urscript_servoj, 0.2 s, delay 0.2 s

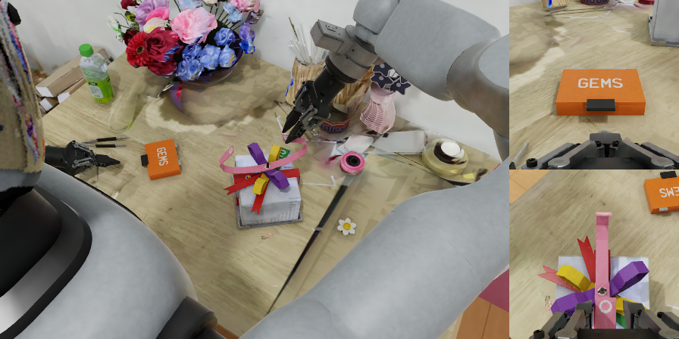R joints 41 74 -93 67 55 8 -76, 479 -2 236, -34 36 -87, 77 64 -3, 28. L joints 127 -32 -53 -90 -45 -18 43, 324 400 41, 65 -60 -47, -68 -74 0, 0. Camera -14 -225 848, 50 31 -81, 52 -85 0
servoj([0.7092, 1.2942, -1.6305, 1.1644, 0.9646, 0.1468, -1.3222]) # right
rq_move(184) # right
servoj([2.2124, -0.5591, -0.9296, -1.5787, -0.7771, -0.3210, 0.7484]) # left
rq_move(255) # left

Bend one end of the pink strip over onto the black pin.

servoj([0.7063, 1.2942, -1.6338, 1.1666, 0.9631, 0.1466, -1.3223]) # right
rq_move(226) # right
